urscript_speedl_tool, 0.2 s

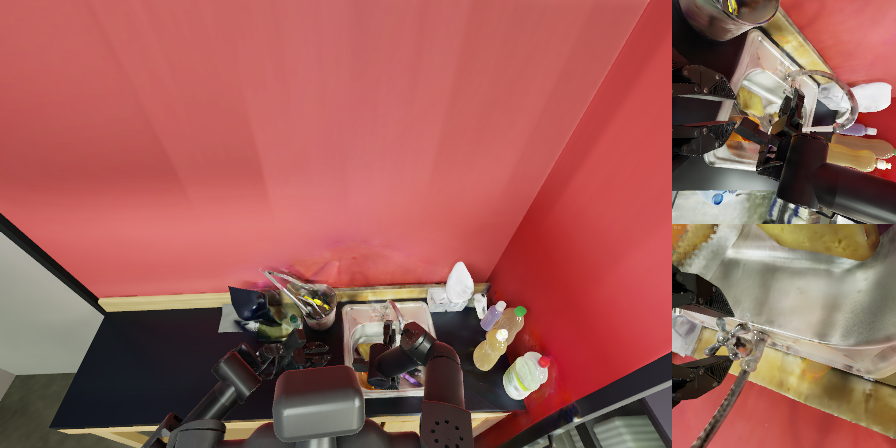R 187 1255 575, 23 28 93, -27 -90 34, 47. L -70 1113 416, 73 62 29, 37 0 -93, 26. Camera 1286, -2 73 68, 100 3 0

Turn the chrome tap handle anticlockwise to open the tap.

speedl(in_tool([0.000, -0.001, -0.001, 0.00, 0.00, 0.00]), a=5) # right
rq_move(144) # right
speedl(in_tool([0.000, 0.000, 0.000, 0.00, 0.00, 0.00]), a=5) # left
rq_move(191) # left
